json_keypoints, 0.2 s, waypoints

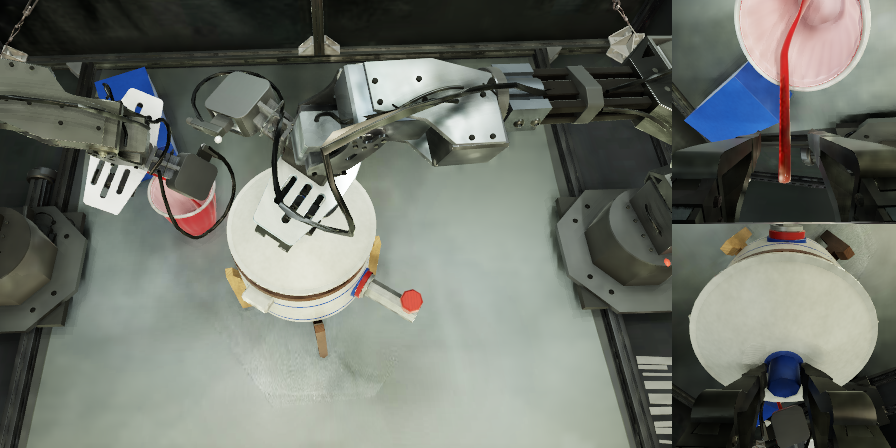R -47 20 271, 17 28 -95, -85 52 0, 25. L 97 264 157, 38 23 -89, -89 34 -29, 36. Camera -317 -14 778, 44 -1 -90, -3 -100 0
{"right": {"points": [-66.8, -13.4, 384.5, -27.1, 8.1, 271.0, -65.9, 31.9, 271.1]}, "left": {"points": [51.2, 236.3, 264.5, 72.0, 273.7, 148.9, 122.4, 254.4, 165.5]}}

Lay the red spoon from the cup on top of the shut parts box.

{"right": {"points": [-67.0, -14.8, 383.8, -37.9, 15.7, 271.0, -55.0, 26.0, 271.1]}, "left": {"points": [51.2, 236.4, 264.2, 72.0, 273.8, 148.6, 122.4, 254.4, 165.2]}}
